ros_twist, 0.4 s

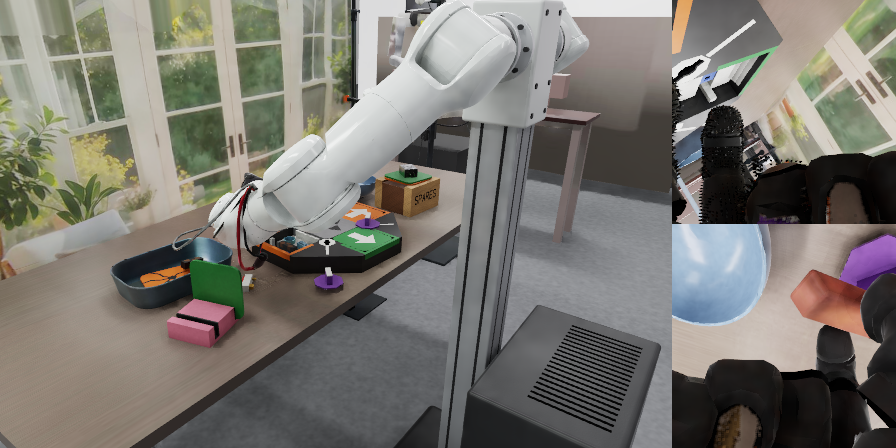R 562 -232 112, -11 23 -97, -90 38 19, 15, tips -2 -141 192, 6 -150 182, 0 -131 118, 8 -123 102, 20 -127 101. L 487 144 102, 22 -41 -89, 60 -66 45, 24, tips -28 144 189, -13 165 183, -19 132 96, -3 134 89, 8 132 78. Camera -325 938 550, 56 -73 -38, -79 -61 0

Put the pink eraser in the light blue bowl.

right_twist: {linear: {x: 0.005, y: -0.150, z: -0.018}, angular: {x: -0.15, y: 0.17, z: -0.13}}
right_gripper: {position: 0.000}
right_thumb: {thumb_x: 0.000, thumb_y: 0.000, thumb_z: 0.000}
right_index: {index_x: 0.000, index_y: 0.000, index_z: 0.000}
right_middle: {middle_x: 0.000, middle_y: 0.000, middle_z: 0.000}
right_ring: {ring_x: 0.000, ring_y: 0.000, ring_z: 0.000}
right_little: {little_x: 0.000, little_y: 0.000, little_z: 0.000}
left_twist: {linear: {x: -0.036, y: -0.068, z: -0.025}, angular: {x: 0.03, y: -0.23, z: -0.32}}
left_gripper: {position: 0.026}
left_thumb: {thumb_x: 0.000, thumb_y: 0.000, thumb_z: 0.000}
left_index: {index_x: 0.000, index_y: 0.000, index_z: 0.000}
left_middle: {middle_x: 0.000, middle_y: 0.000, middle_z: 0.000}
left_ring: {ring_x: 0.000, ring_y: 0.000, ring_z: 0.000}
left_little: {little_x: 0.000, little_y: 0.000, little_z: 0.000}
